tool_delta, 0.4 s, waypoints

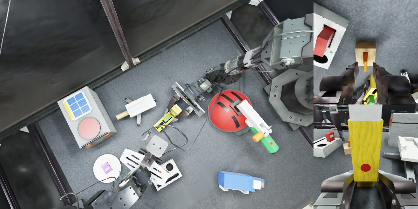R 42 732 78, -74 15 -66, -67 -1 75, 29. L -23 706 -50, 18 94 30, -86 0 51, 22. Camera 753, 0 99 17, 100 0 0

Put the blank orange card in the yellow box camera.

R500500500500500500471 L503499507500501500501
